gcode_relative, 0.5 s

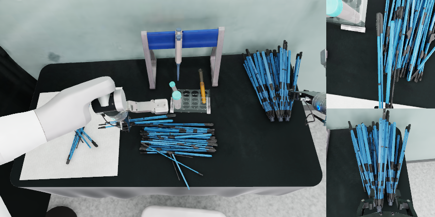R 531 -396 182, 64 -2 -77, -5 -100 -2, 40. L 452 199 117, 17 3 -99, -98 -14 -17, 20. Camera 152 -11 876, 42 10 -90, 3 -100 -9

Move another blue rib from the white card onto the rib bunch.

T1 G91 G1 X0.0 Y0.0 Z0.0 A0.0 B0.0 C0.0 S39.5
T2 G91 G1 X-6.0 Y-69.6 Z-3.6 A0.3 B-1.5 C-4.7 S0.0
